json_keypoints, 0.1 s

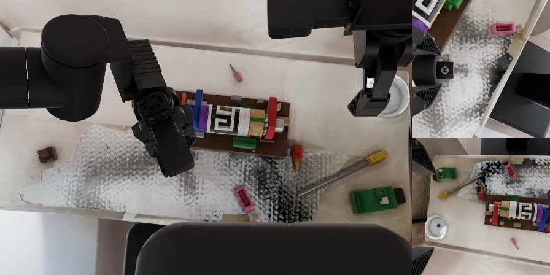R 361 -144 321, 1 -10 -99, 100 7 0, 100. L 273 110 87, -22 -13 -97, -47 88 -1, 44. Camera 135 36 855, 21 2 -98, 9 -100 0
{"right": {"points": [360.5, -132.2, 440.5, 301.2, -148.8, 321.3, 421.2, -139.8, 321.0]}, "left": {"points": [299.3, 125.8, 203.1, 257.9, 138.2, 86.8, 287.5, 81.9, 87.6]}}

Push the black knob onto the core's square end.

{"right": {"points": [360.4, -132.2, 440.6, 301.3, -148.7, 321.2, 421.2, -139.9, 321.2]}, "left": {"points": [308.0, 138.3, 205.3, 278.3, 126.6, 89.2, 290.4, 110.7, 89.4]}}
